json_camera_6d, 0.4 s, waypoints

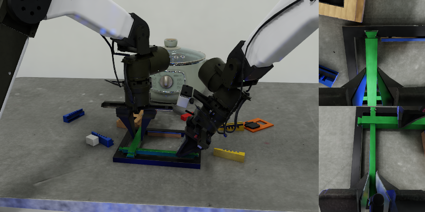R 48 101 692, -58 73 37, 14 -35 92, 10. L -51 72 754, 0 93 37, 99 6 -14, 16. Camera 368, 0 -93 -37
{"right": {"position": [0.048, 0.101, 0.692], "rotation": [-0.804, -0.586, -0.098, 0.144, -0.353, 0.924], "gripper": 0.010}, "left": {"position": [-0.051, 0.072, 0.754], "rotation": [0.149, -0.362, 0.920, 0.989, 0.057, -0.137], "gripper": 0.016}}

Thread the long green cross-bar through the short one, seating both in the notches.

{"right": {"position": [0.049, 0.108, 0.695], "rotation": [-0.805, -0.585, -0.101, 0.141, -0.354, 0.925], "gripper": 0.000}, "left": {"position": [-0.051, 0.079, 0.757], "rotation": [0.148, -0.357, 0.922, 0.989, 0.054, -0.138], "gripper": 0.000}}
